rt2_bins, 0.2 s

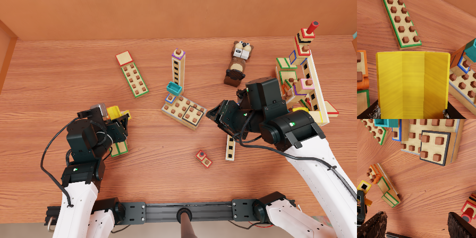R 264 -83 215, 31 55 -78, -36 -69 -63, 52. L 300 226 142, 79 -25 -55, 2 -90 44, 42. Camera 60 34 796, 34 -1 -94, -3 -100 0

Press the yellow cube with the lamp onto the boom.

0 133 138 126 138 143 123 119 131 111 131 112 123 123 255
